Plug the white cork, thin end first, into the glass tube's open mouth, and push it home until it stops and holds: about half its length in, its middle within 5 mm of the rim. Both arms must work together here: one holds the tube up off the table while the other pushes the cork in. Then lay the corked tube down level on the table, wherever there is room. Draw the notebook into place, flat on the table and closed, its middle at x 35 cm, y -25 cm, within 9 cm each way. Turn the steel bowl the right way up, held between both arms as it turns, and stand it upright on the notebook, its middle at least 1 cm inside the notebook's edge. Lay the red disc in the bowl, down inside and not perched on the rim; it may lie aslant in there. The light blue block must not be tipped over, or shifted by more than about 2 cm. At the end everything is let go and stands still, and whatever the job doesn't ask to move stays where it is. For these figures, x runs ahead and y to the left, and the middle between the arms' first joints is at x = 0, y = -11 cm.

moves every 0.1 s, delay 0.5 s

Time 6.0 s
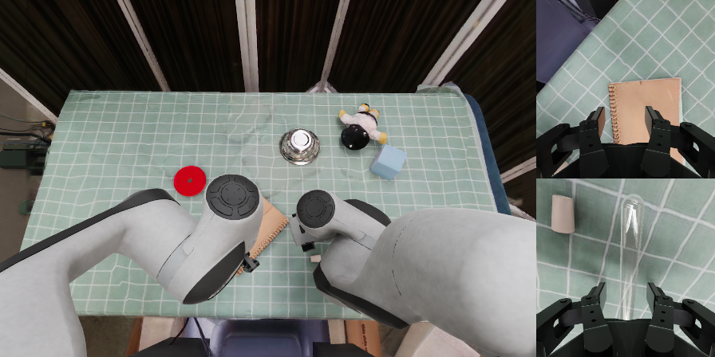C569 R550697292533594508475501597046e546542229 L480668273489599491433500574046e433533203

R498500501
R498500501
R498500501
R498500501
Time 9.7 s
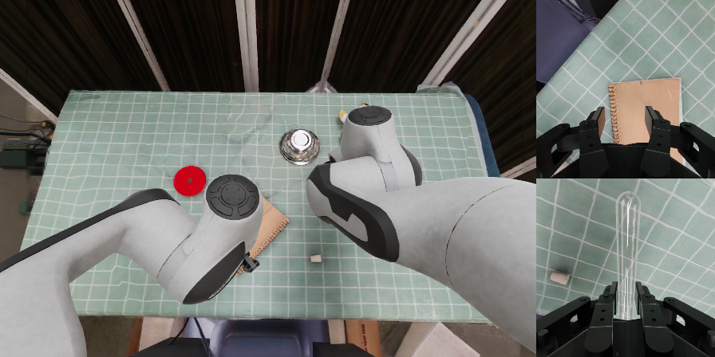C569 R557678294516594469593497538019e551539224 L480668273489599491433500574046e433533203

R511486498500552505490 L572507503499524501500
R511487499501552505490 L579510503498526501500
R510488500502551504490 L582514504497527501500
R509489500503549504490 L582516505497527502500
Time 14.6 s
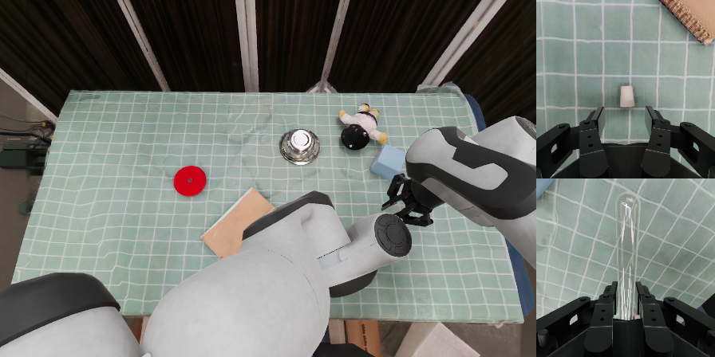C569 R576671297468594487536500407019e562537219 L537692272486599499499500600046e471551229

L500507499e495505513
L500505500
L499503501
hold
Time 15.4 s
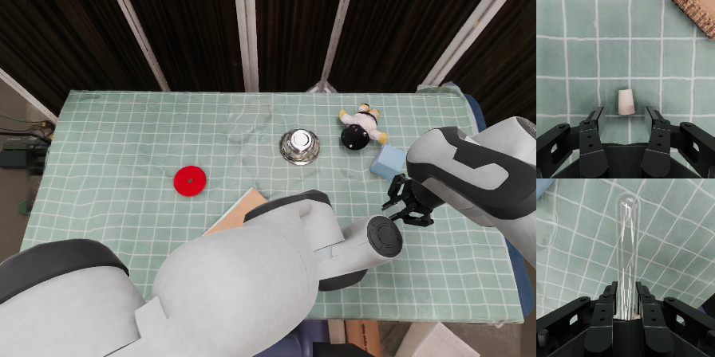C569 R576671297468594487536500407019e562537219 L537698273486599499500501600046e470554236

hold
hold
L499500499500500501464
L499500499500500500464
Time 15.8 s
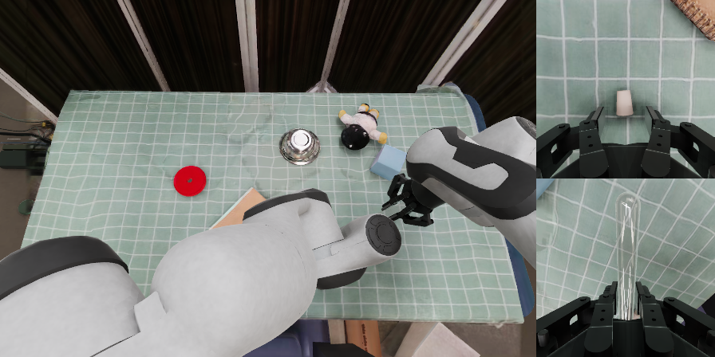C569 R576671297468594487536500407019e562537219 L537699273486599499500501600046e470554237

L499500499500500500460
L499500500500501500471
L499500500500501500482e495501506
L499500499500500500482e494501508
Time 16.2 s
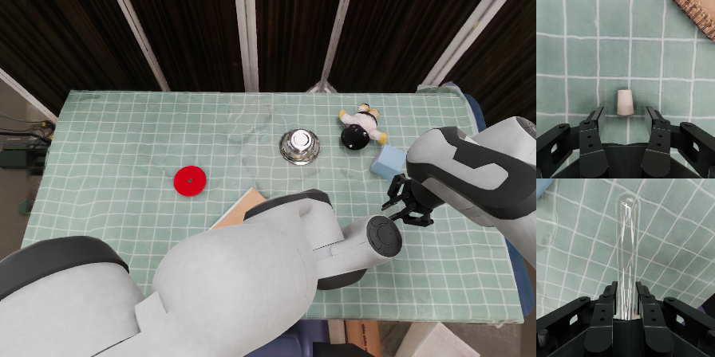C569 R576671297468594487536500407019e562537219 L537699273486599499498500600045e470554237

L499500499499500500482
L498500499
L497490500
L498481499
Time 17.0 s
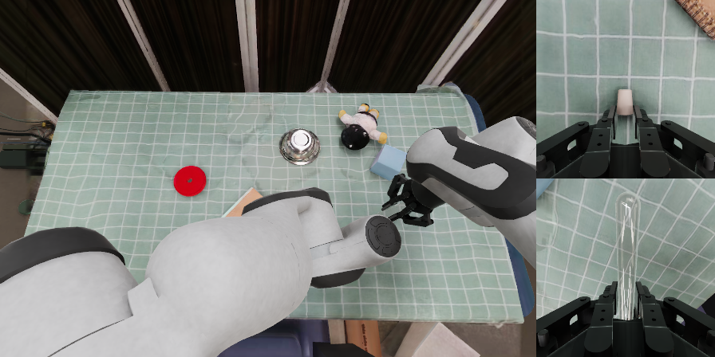C569 R576671297468594487536500407019e562537219 L537699273487599499498500600018e468555239

L488457495498454502490
L486459493498452502490
L483462492498452502490
L480464492498451502490
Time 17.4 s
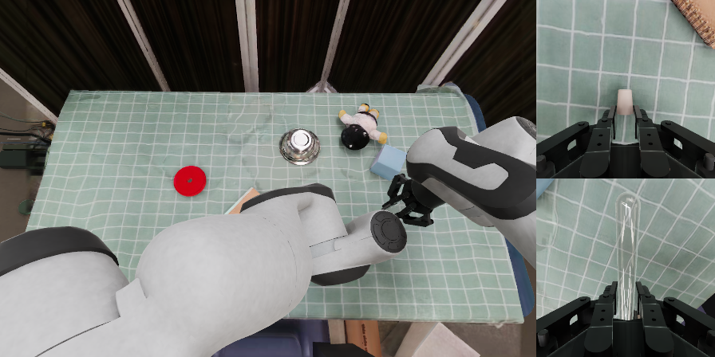C569 R576671297468594487536500407019e562537219 L538694274487599498486500599018e466553239

L474468491498451501490
L469471490498451501490
L463475489498450501490
L461478488498450501490
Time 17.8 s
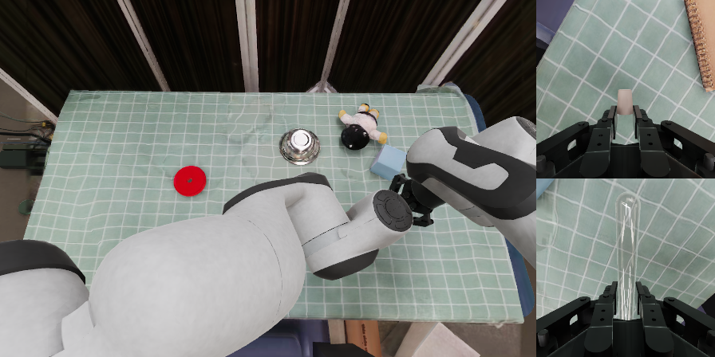C569 R576671297468594487536500407019e562537219 L537684274488599491442500582018e462549235

R492500497 L460481488499450500490
R484500493 L461484488500450499490
R467500486 L462487488500450498490
R454500481 L462488488500450498490
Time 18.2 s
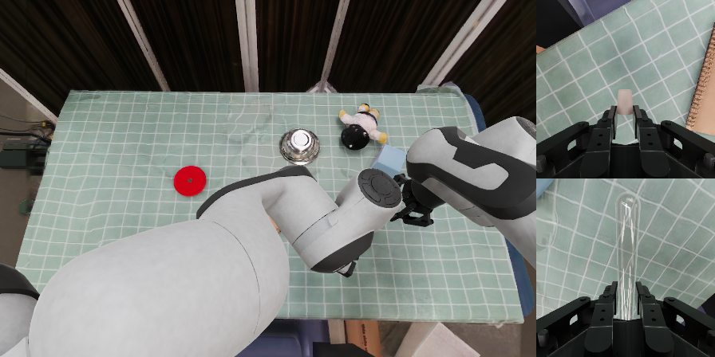C569 R576671297468594487536500407019e562537219 L534678275492599485413500548018e459546232

R442500477 L461489489500450498490
R436499474 L461490490501450498490
R441499476502502498490 L462490491501450498490
R450499478502502498490 L462490491501450498490
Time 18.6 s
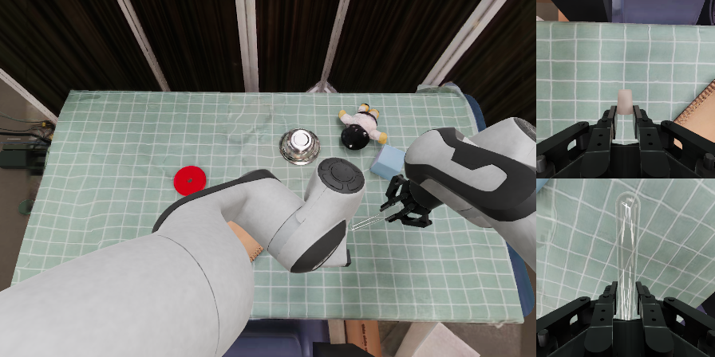C569 R574671296468594487537500407019e561537218 L525675274500598481400498492018e453541225

R463499484502503498490 L471489495501452498490
R474499489502503498490 L479489499501455498490
R486500495501503498490 L493489502501468498490
R494500499501503498490 L503490503501479498490
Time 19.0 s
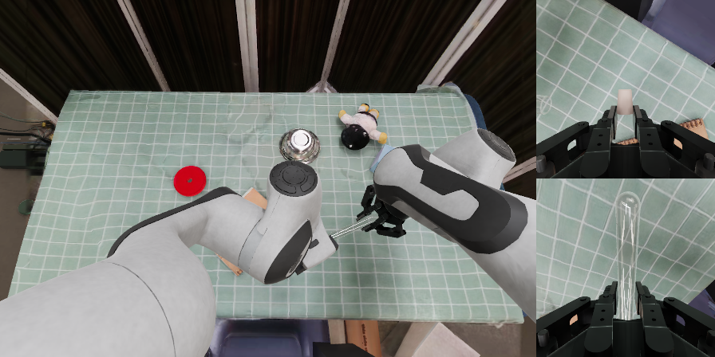C569 R557672290467593485539499408019e560535211 L516675274510598482417498444018e449538219

R498501502501503498490 L504491501501488498490
R500501503501503498490 L503492498501494498490
R500501504501503498490 L503493497501497498490
R500501504501503498490 L502493496501498498490
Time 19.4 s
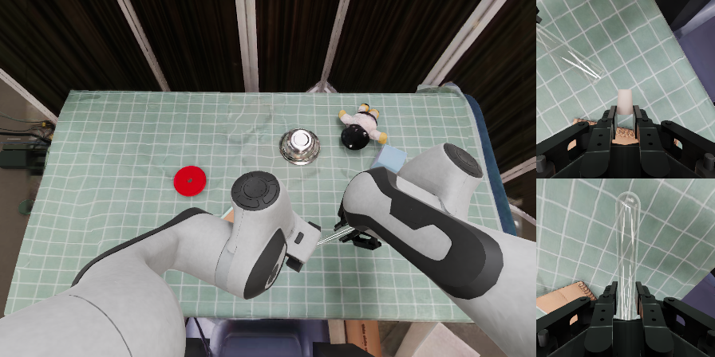C569 R544671284467593485539499408019e559534205 L510674275517598489452498412018e446536214

R500501504501503498490 L502493496501498498490
R500501504501503498490 L502493496501498498490
R500501504501503498490 L502493496501498498490
R499501502 L502493496
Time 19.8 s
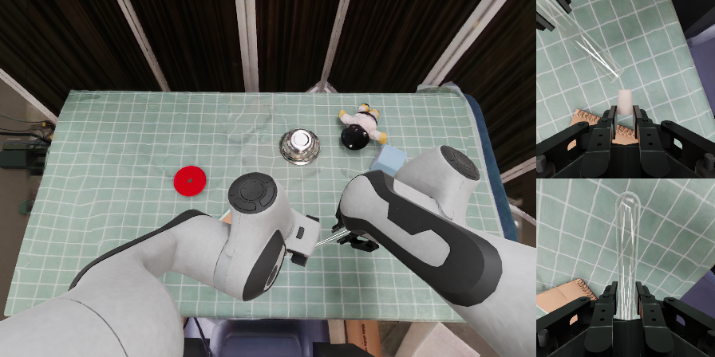C569 R543671283467593485539499408019e559533204 L510674276518598491464498407018e446535213

R499501501 L501493496
L501493496
L501493496
L501493496
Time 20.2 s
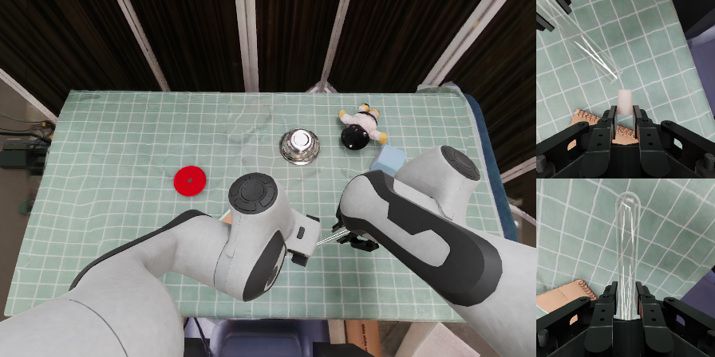C569 R543671284467593486538499407019e559533204 L510674276518598491464498407018e446535213

L501493496
L501493496
L500494496
L498495496
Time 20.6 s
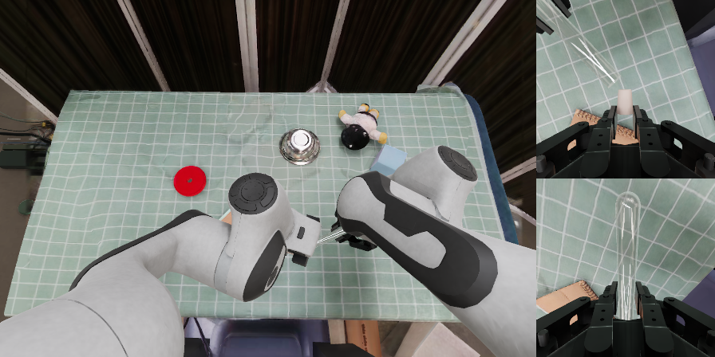C569 R543671284468594487536499407019e559533204 L510674276518598492464498407018e446535213

L496498497
L494500497
L494501497
L494501497
L495501497
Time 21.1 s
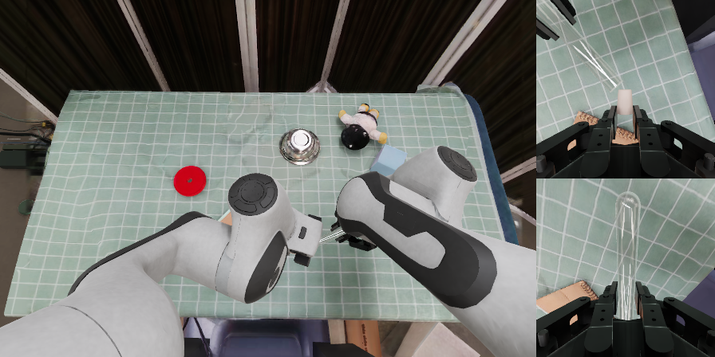C569 R543671284468594487536500407019e559533204 L512672276519598492466499406018e445535212

L495501497
L495501498
L496500499
L496500499
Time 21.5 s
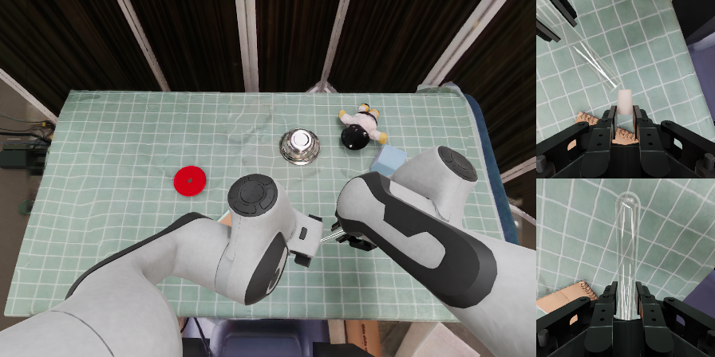C569 R543671284468594487536500407019e559533204 L512672276520598493466500406018e445535212

L496500499
L498501501501499502490
L499501503502497504490
L502501504502498504490
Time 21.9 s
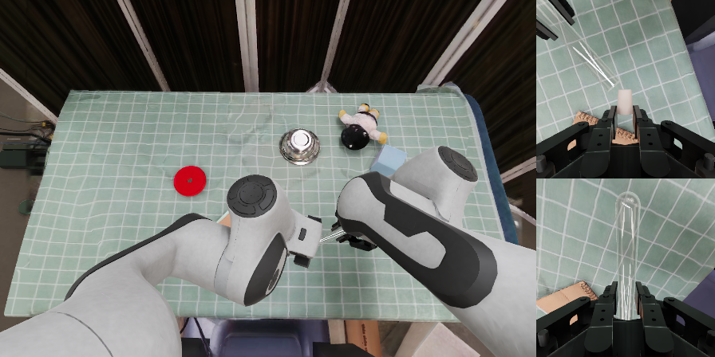C569 R543671284468594487536500407019e559533204 L512672276520598492466499406018e445535211

L504502505502499503490
L504502504
L504502506
L504502507
L504502507
L504502506
L503503506
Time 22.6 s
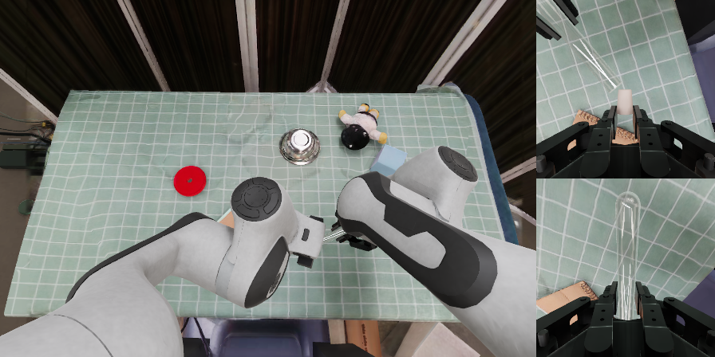C569 R543671284468594487536500407019e559533204 L512672276518598494469500405018e445535211

L503503505
L502503505
L502504505
L502503505
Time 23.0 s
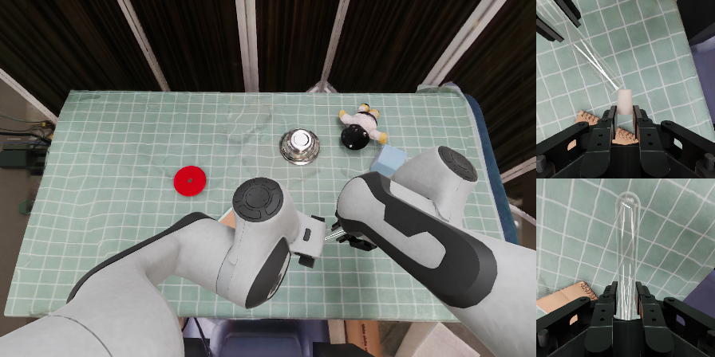C569 R543671284468594487536500407019e559533204 L513671276518598495469501405018e445535211

L502504505
L502504505
L502504505
L502504505
L502504505
L503504505
L503504504
L502505503
L502505503
L502505503
L502505503
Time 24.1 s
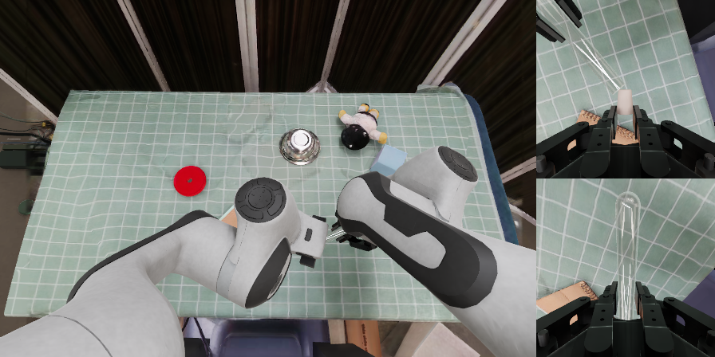C569 R543671284468594487536500407019e559533204 L513671277517598496469501405018e445535211

L502505503
L502504503
L501503502
L500502501
hold
L498500500
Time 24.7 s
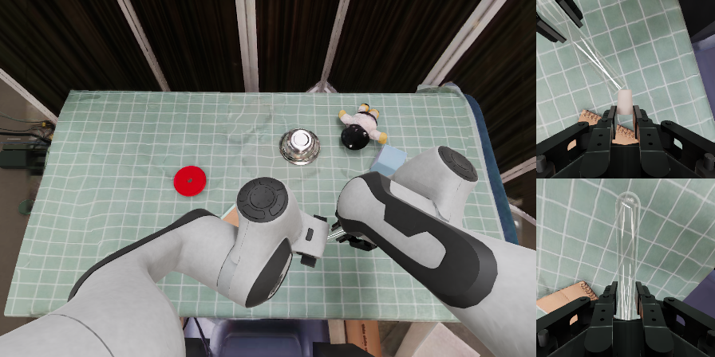C569 R543671284468594487536500407019e559533204 L513671277517598496468501405018e445535211

L498500500
L500499502
L503499504500500499490
L505498506501499499490
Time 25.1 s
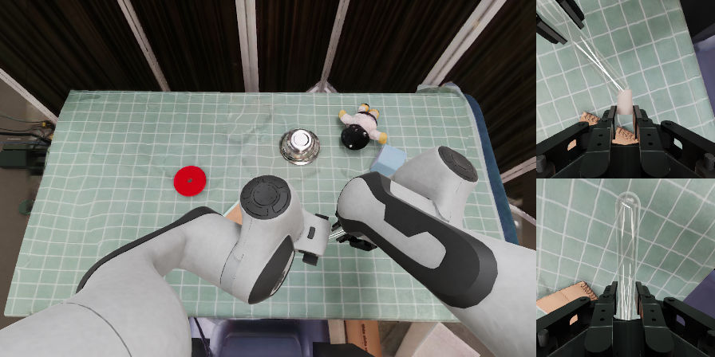C569 R543671284468594487536500407019e559533204 L514672277517598495468501405018e446536213

L507497507501498498490
L507497507502492498490
L508496507502487498490
L508495506503481497490
R499501498 L508493506504479497490
R498501496 L507494504504477497490
R497502495 L506494502504477498490
R495502494 L506494500504476498490
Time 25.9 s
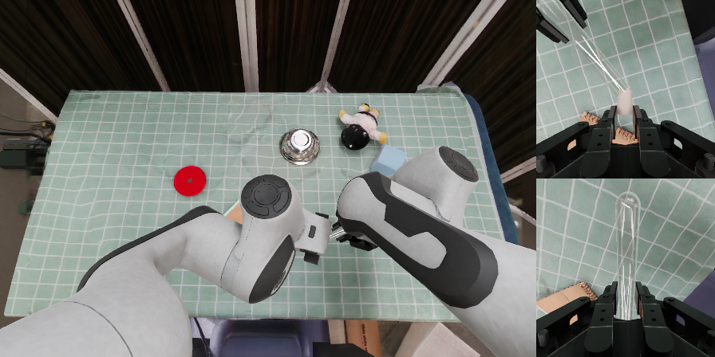C569 R543671285468594488536500407019e559533204 L514672278517598495472500404018e446536213

R495502493 L505493499504476498490
R494502493498498501490 L505493498504476497490
R494502493498498501490 L506492498504477497490
R493502493498498501490 L507491498504477497490
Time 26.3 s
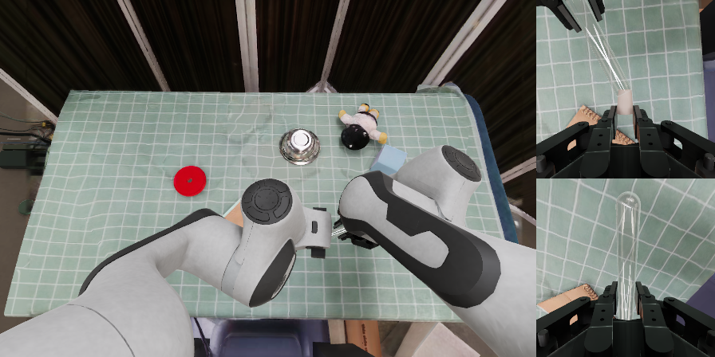C569 R545671286469594489535501406019e559533204 L516672278518598498493499400018e447536213

R493502492498498501490 L508491497504477498490
R493502492498499501490 L510490499505484497490
R492502492497499502490 L512490500505491497490
R492502492497499502490 L513491503506497494490
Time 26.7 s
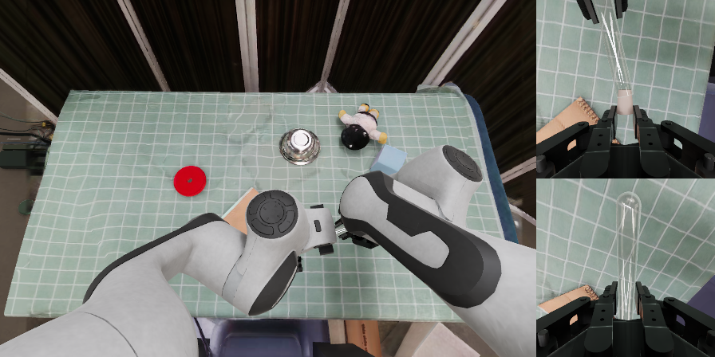C569 R545671286469595490535501406019e559533204 L517673277517598502518499402018e447536213

R491502492497499502490 L515491505507499491490
R490502492497499502490 L517491507507499490490
R490502492497499502490 L519490508507499490490
R490502492497499501490 L519489510507500491490
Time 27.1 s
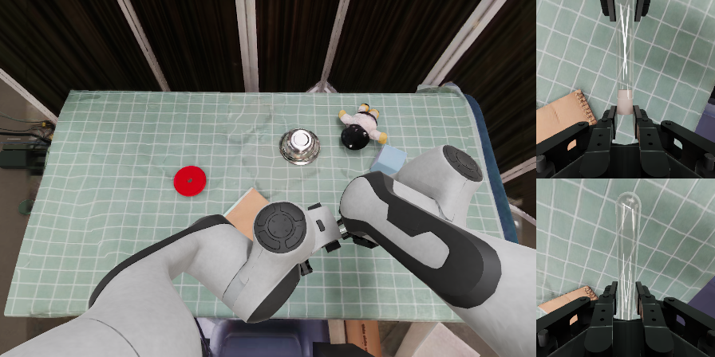C569 R546671286470595490536501407019e559533204 L518673276516599506537499407018e447536212

R489502492497499501490 L520489510507500492490
R489502491497499501490 L519488510505501494490
R488503491497499502490 L518488509504501496490
R488503490497499502490 L518487509502501499490
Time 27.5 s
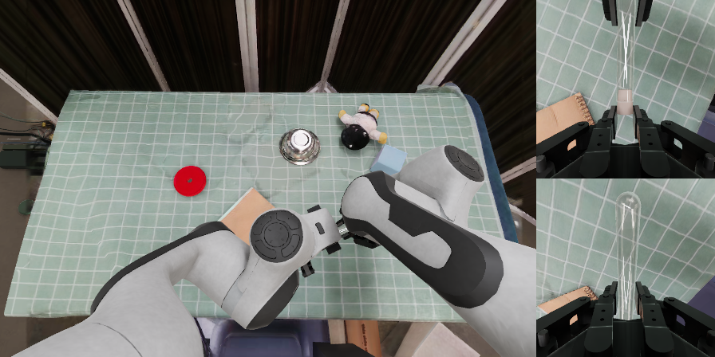C569 R546671286469595490536502407019e559533204 L520673276520598509539500408018e448536212

R488503490497499502490 L518486509501501502490
R487503490497499502490 L518486509501500503490
R487502491497499502490 L517486509500500502490
R487502491497499502490 L518487509502500498490
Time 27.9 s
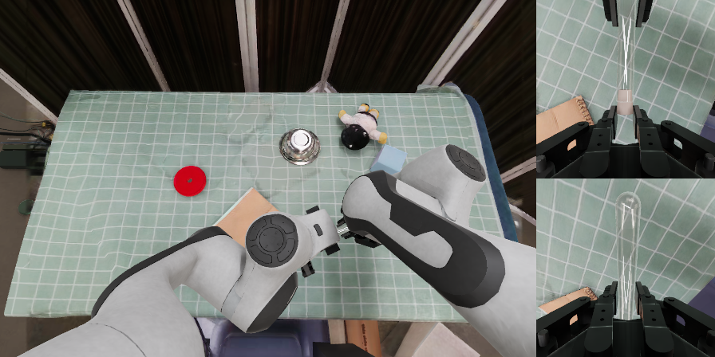C569 R546671287470595490536502407019e559533204 L520673277522597511540501408018e448536212

R488502491497499502490 L518488509503500496490
R488502491497499502490 L518489509503500495490
R487502491497499502490 L518489509503500495490
R488502491497499502490 L518489509503500495490
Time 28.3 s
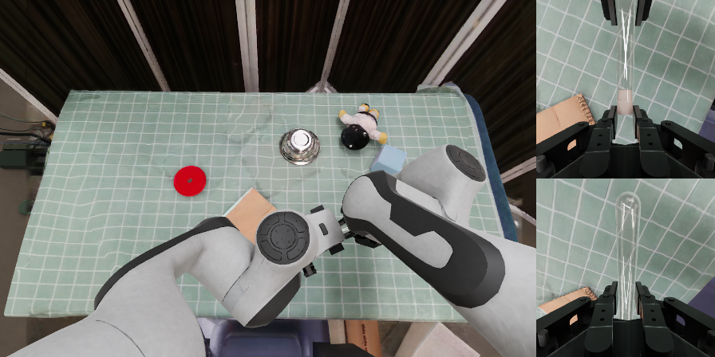C569 R546671286470595490536502407019e559533204 L520672276517598509539502408018e448536213

R488502491497499502490 L518489509503500495490
R487502491497499502490 L518489509503500495490
R488502491497499502490 L518489509503500495490
R488502491497499502490 L518489509503500495490
R488502491497499502490 L518489509503500495490
R488502491497499502490 L510491505502500496490
R488502491497499502490 L503493500501500497490
R487502491497499502490 L496495496500500498514
R488502491497500502490 L488497492499499498514
R488502491497499502490 L481497488498499499526
R489502494 L475497486499500499519
R493501498 L465494482500501500513
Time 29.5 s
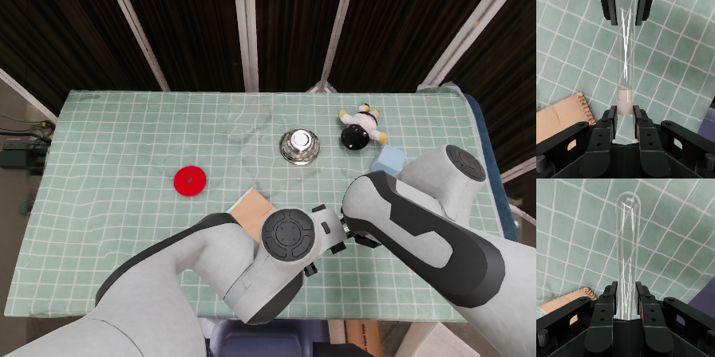C569 R546671286470595490536502407019e559533204 L520672276515598509539502408018e448536213

R495500501 L458488480
R496500501 L444485490
R496500501 L433483500
R503500498 L429486519501514501505
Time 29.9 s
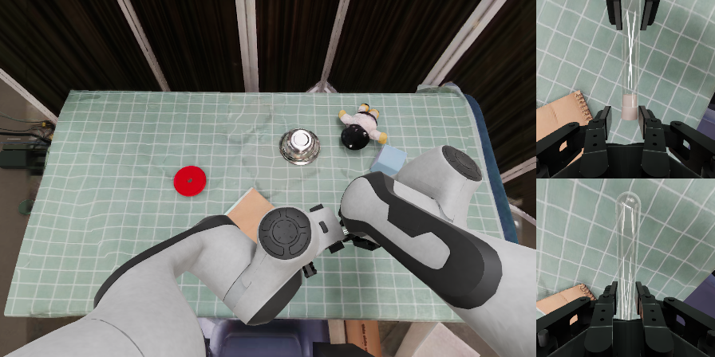C569 R545671284469594487538500407019e559533204 L519673276516598507540500409036e447536212

R511500495 L430491533500528503505
R526500488 L434495543499537504510
R540499483 L440498548499542504505
R556499476 L446502552500544505510
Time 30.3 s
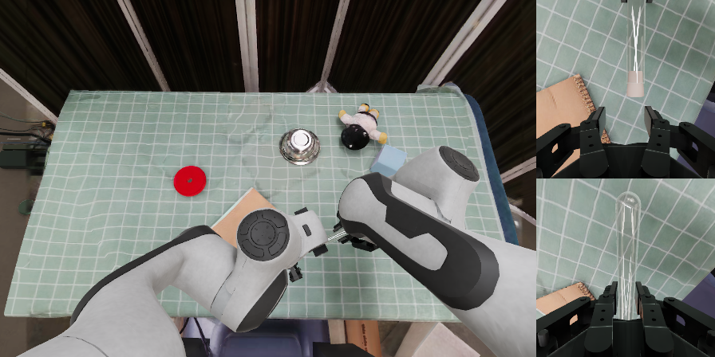C569 R544671284469594487538499408019e559533204 L510674274516599506540499408044e445535209

R566499471 L450506555500545506505
R570505468501502500490 L455521553500546507510
R569511467 L458532551500546507506
R561527471 L472547536500543506506
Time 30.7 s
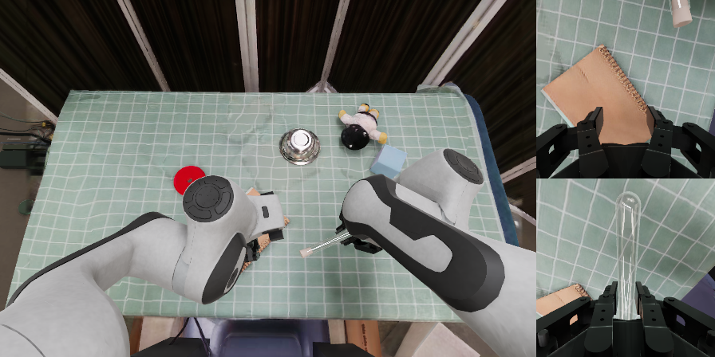C569 R546672283469594486538499408019e560533203 L492672283513599503520500402049e440534207

R554541475 L483557523501540505500
R541550484 L495555512501530503500
R531557491499502497490 L501548505501521501500
R521554497498502497490 L502534503501513500500
